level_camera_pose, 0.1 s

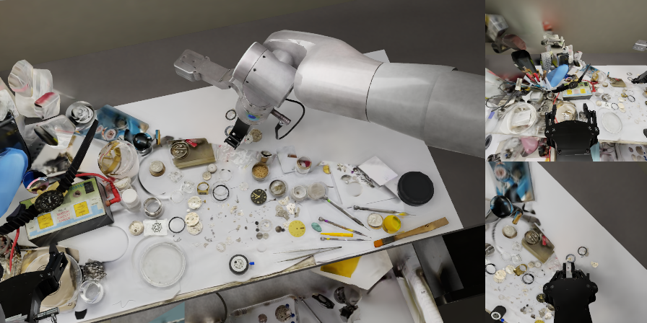R -7 833 417, -17 98 12, 56 0 83, 13. L -303 687 146, -27 58 77, 95 2 32, 70. Camera 847, 0 92 40, 100 0 0
R498708354483598512556500583013 L424672287473558577595502532070

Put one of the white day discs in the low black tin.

R498703354483598512556500583000 L424672287473558577595503532070
